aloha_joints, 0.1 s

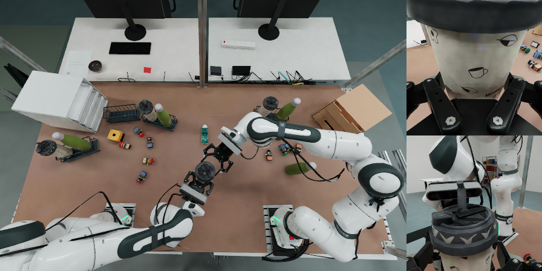R joints 139 -50 -93 -124 34 121 -111, 269 -35 368, -71 68 -19, 69 72 -1, 88. L joints -3 -5 -75 -140 107 133 -139, 263 -23 300, 84 -44 -31, -47 -88 -1, 76. Camera 181 -8 1168, 30 -1 -95, 0 -100 1
[-0.047, -0.086, -1.301, -2.436, 1.869, 2.316, -2.425, 0.87, 2.429, -0.873, -1.617, -2.157, 0.595, 2.111, -1.930, 1.00]

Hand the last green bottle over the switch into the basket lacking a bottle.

[-0.164, -0.385, -1.154, -2.532, 1.742, 2.490, -2.480, 0.42, 2.242, -0.858, -1.621, -2.148, 0.534, 1.954, -1.947, 1.00]
